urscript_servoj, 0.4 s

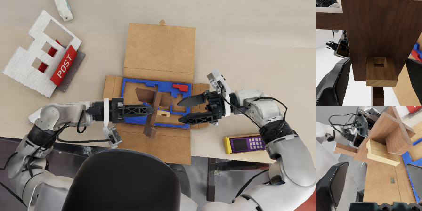R joints -63 -63 64 16 85 28 78, 241 -52 145, -33 94 -12, 71 16 -69, 74. L joints -17 51 -7 -17 51 -56 -8, 230 33 134, 27 -94 -19, 22 25 -94, 64. Camera 83 -21 684, 29 6 -96, 19 -98 0
servoj([-1.1021, -1.0918, 1.1178, 0.2786, 1.4812, 0.4918, 1.3673]) # right
rq_move(21) # right
servoj([-0.2932, 0.8908, -0.1290, -0.3043, 0.8828, -0.9842, -0.1340]) # left
rq_move(54) # left

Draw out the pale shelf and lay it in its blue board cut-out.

rq_move(18) # right
servoj([-0.4047, 0.8435, -0.0697, -0.2407, 1.2253, -1.1628, 0.1748]) # left
rq_move(184) # left
